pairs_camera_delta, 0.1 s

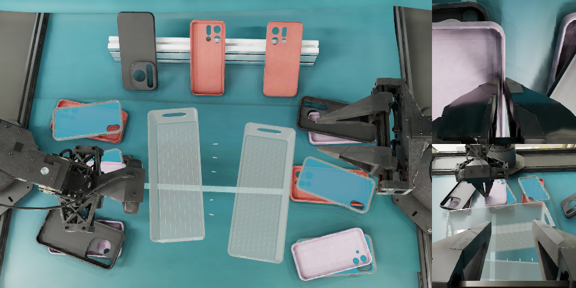R 157 -14 531, -98 -1 22, 7 -96 28, 35. L -237 99 759, 0 28 96, -3 96 -28, 3. Camera 790, -2 -28 -96

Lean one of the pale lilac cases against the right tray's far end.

R: position x=-3 y=+6 z=-3 rotation rx=-2.9 ry=+8.7 rz=-2.4 grip=-1 | L: position x=+4 y=-1 z=-6 rotation rx=-0.5 ry=+0.9 rz=-0.3 grip=-3
